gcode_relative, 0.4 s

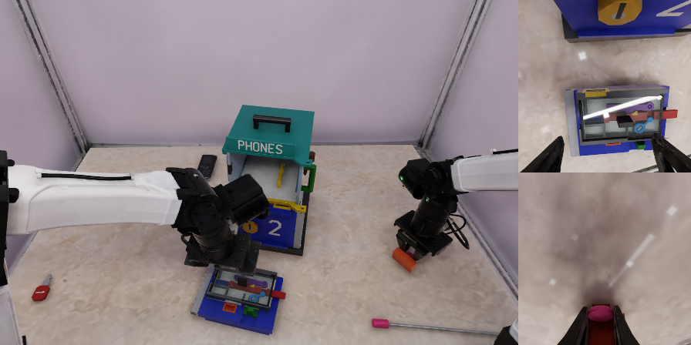R 279 -341 24, -1 3 -100, -85 -53 -1, 25. L 216 69 93, 23 -12 -97, -25 -97 6, 87. Camera -174 19 664, 76 -2 -65, -2 -100 0

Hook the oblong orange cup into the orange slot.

T1 G91 G1 X7.4 Y-12.8 Z3.9 A0.1 B-0.2 C-0.1 S20.8
T2 G91 G1 X0.0 Y0.0 Z0.0 A0.0 B0.0 C0.0 S86.9
